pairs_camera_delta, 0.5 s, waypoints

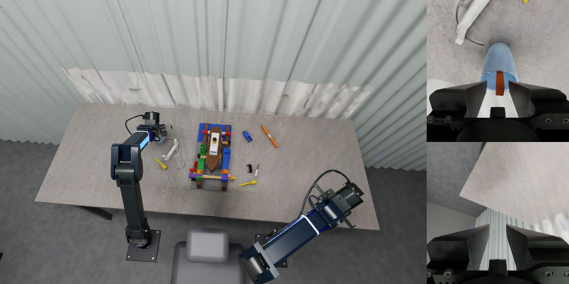R 450 228 851, 52 12 84, -51 -75 42, 25. L -296 -48 1196, -13 -3 99, -96 26 -12, 35. Camera 1173, 0 -47 -88

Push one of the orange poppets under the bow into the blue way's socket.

R: position x=+0 y=+0 z=-1 rotation rx=+0.0 ry=-0.2 rz=+0.2 grip=+1 | L: position x=-2 y=+1 z=+6 rotation rx=+0.1 ry=+0.0 rz=+0.0 grip=-35
